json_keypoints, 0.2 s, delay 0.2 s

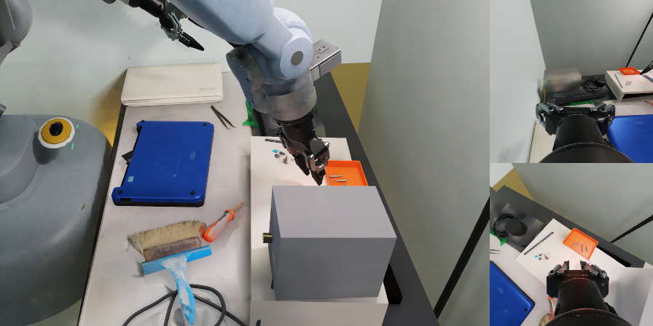R 597 -227 108, 29 18 -94, 52 -85 -1, 31. L 422 204 167, 80 -13 -58, -16 -99 0, 103. Camera 434 -839 656, 5 77 -64, 100 -7 0
{"right": {"points": [562.0, -248.9, 220.5, 583.2, -205.3, 107.8, 609.8, -248.8, 107.5]}, "left": {"points": [325.4, 219.4, 236.9, 411.7, 142.8, 167.1, 431.8, 264.5, 167.3]}}

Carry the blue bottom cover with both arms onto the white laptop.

{"right": {"points": [485.9, -233.6, 216.7, 511.8, -174.0, 109.7, 546.7, -236.0, 107.3]}}
